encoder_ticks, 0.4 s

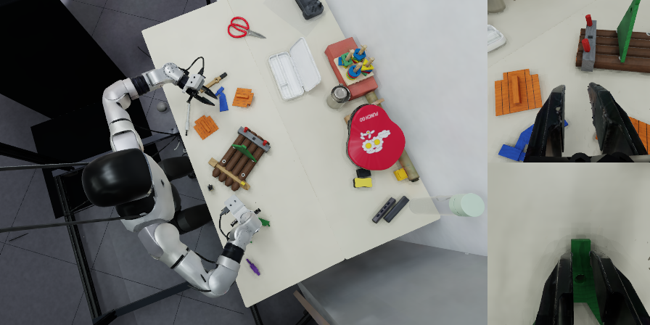R joints -57 -70 69 -13 8 17 62, 236 -158 17, -8 24 -97, 94 35 1, 15. L joints 5 76 3 8 -57 0 -57, 287 253 122, 60 -70 -38, -76 -65 -1, 20. Camera 240 -160 1040, 7 17 -98, 93 -37 0
1402,1251,2836,1902,2139,2236,2748,15,2108,2914,2088,2144,1403,2046,1402,20

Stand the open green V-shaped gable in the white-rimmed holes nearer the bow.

1366,1210,2812,1858,2177,2257,2792,2,2108,2914,2088,2144,1402,2046,1402,22
